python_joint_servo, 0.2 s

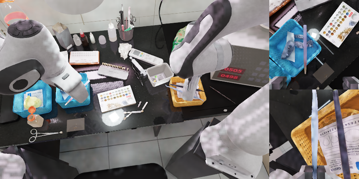R joints -22 -1 -8 -172 8 147 -5, 199 -333 74, -42 -3 -91, 77 -54 -34, 6. L joints 7 -13 7 -166 3 153 39, 229 135 164, -1 0 -100, -70 -72 1, 77. Camera -110 -60 728, 48 -6 -88, -14 -99 -1
right.servo_j([-0.384, -0.019, -0.146, -3.009, 0.145, 2.558, -0.094])
right.gripper.move(0.006)
left.servo_j([0.115, -0.224, 0.128, -2.894, 0.052, 2.669, 0.678])
left.gripper.move(0.077)

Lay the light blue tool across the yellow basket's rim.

right.servo_j([-0.377, 0.014, -0.140, -3.002, 0.172, 2.583, -0.111])
right.gripper.move(0.002)
left.gripper.move(0.078)
